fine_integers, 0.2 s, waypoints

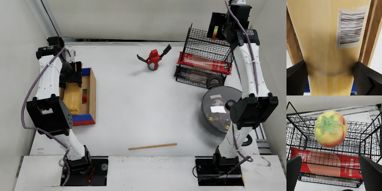R 525 -310 326, 86 -14 -49, -16 -99 0, 87. L 341 374 168, 24 2 -97, 11 -99 0, 65. Camera -155 46 951, 49 -1 -87, 0 -100 1
52508,-31049,32589,26419,-2107,15394,8726,34095,37397,16776,-31053,-1737,-3743,6457

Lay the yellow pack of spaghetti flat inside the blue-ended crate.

52457,-31132,32633,26425,-2167,15445,8760,33695,37398,15176,-30929,-1563,-4077,2377
